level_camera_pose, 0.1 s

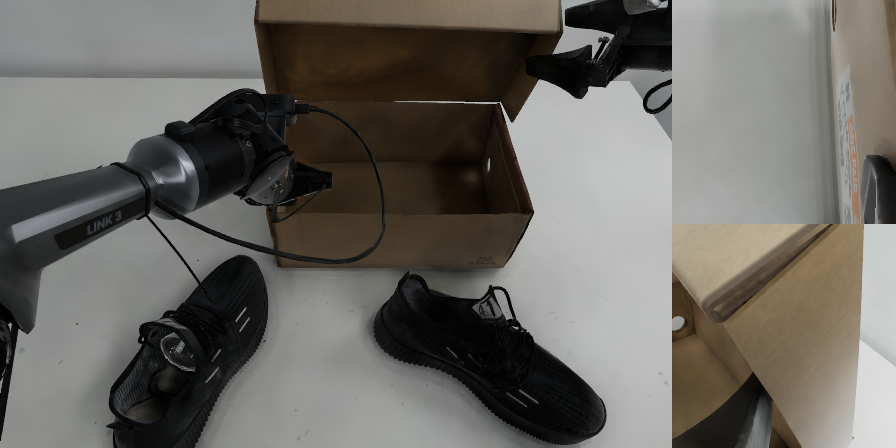R 265 307 525, -72 35 60, 60 -12 79, 100. L -69 457 419, 1 83 56, 100 0 -2, 11. Camera 564, 1 78 62, 100 -1 0
R566577381428535560560488579100 L483614355501583556600500498011

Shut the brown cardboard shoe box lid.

L483614355501583556600500498000
